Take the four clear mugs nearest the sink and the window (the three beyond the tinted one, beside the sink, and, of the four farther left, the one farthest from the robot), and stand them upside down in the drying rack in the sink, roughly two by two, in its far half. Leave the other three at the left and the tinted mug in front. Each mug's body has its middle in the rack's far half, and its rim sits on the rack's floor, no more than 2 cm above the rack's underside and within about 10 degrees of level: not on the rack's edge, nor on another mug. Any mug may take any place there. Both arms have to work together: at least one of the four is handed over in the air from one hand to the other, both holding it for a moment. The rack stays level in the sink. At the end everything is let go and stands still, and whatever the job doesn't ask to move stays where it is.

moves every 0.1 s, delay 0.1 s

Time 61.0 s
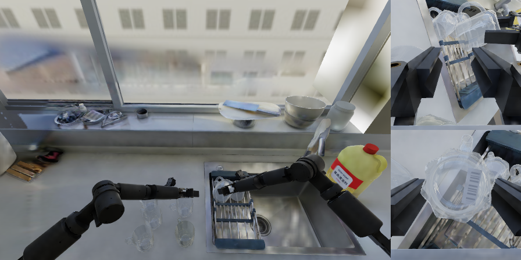C538 R533676367452580536580524555066e620620285 L499668355569564535572439468033e394634275 E500539

R504505501502488486490 L499504498501501509500
R503505502501488487490 L499504498501501509500
R502505501501487487490 L500504499501501509500
R501505501500490490490 L500503499501501509500
R501505501500494493490 L499503499500501510500
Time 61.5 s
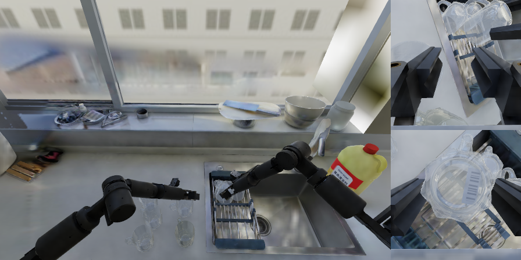C538 R535679367465589529569504572066e615614294 L499670354558574534581452466033e400631280 E500539

R501506501500497497490 L499503499500501509500
R501506501 L500502500501501508500e516496506
R501504500 L500502500500501506500e513498502
R501504500 L500501499500501506500
R501505500 L499502499500501507500
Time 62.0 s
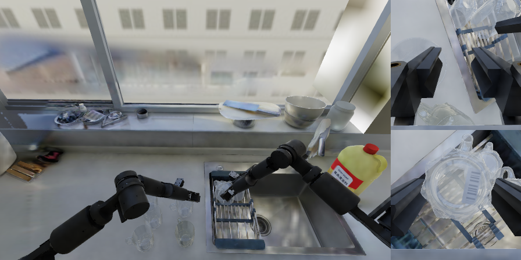C538 R536682368468591527566500575066e613613295 L499672353548581533586464465033e407629284 E500539

R500505500 L499502499500501507500
R500505500 L499501499500501506500
R500504500 L500501500501501506500
R500503500 L500501500501500504500
R500503500 L500501500500500505500
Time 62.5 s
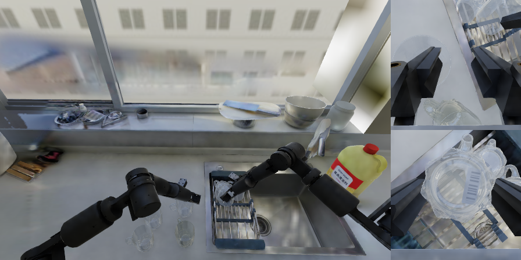C538 R536685368468591527566501575066e613614295 L499673353539586533589474463033e412625287 E500539

R500504500 L499502499500501508500
R500504500 L499501499500502509500e519492505
R500504500 L499501500500501508500e519493504
R500503500 L501500500500500506500
R500503500 L500501500500501507500
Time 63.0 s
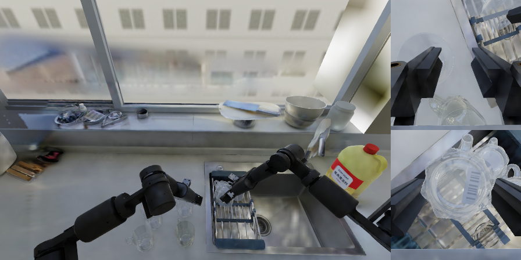C538 R536686368468591527566501575066e612614294 L498674352527591532591486462033e420622290 E500539

R500503500 L499502499500502510500
R500504500 L499502499500502511500
R500503500 L500500500500501508500
hold
hold
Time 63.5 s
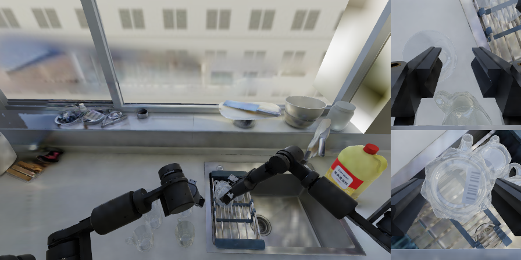C538 R536688368468591527566501575066e612615294 L498675352515594532592499460033e427617293 E500539

hold
hold
R501506500 L499503501
R503511500 L499506502
R502513500 L500507502
R501513500 L500508501
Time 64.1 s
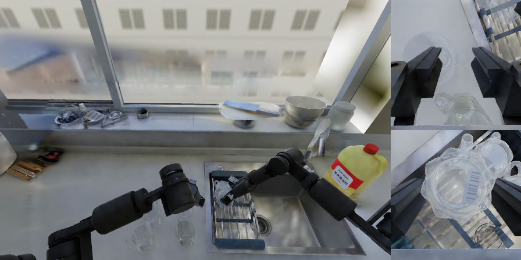C538 R536691368468591527566501575066e612615293 L498676352514594532592500460033e427617293 E500539

R500513500 L500508500
R499513500 L500508500
R499513500 L500507500
R500513500 L500507500
R500513499 L500508500e502505493
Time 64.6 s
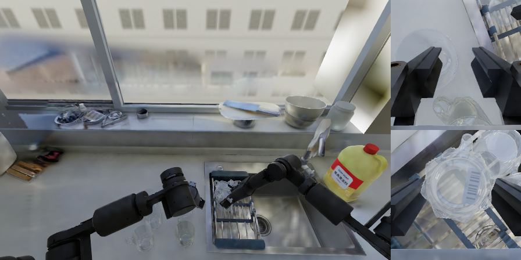C538 R536698368468591527566501575066e611617292 L498680353514594532592500460033e427618292 E500539

R500513499 L500508500e503505493
R500513500 L500508499
R500513500 L500508500
R500510500 L500507500
R500507500 L500505500
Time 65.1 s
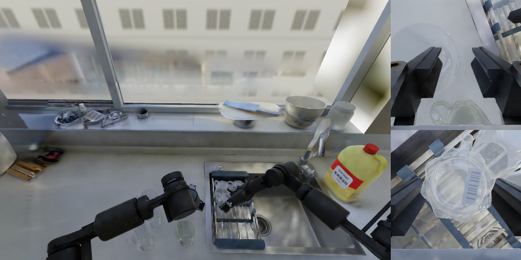C538 R536705368468591527566501575066e609619290 L498684353514594532592500460033e427619290 E500539

R500505500 L500504500500500499466
R500505500 L500505500500500499466
R500503500500501500514 L500504500499500500477
R499501500500501500509 L501500500500500500492
R499500500500500500508 L500500499500500500492e504502496
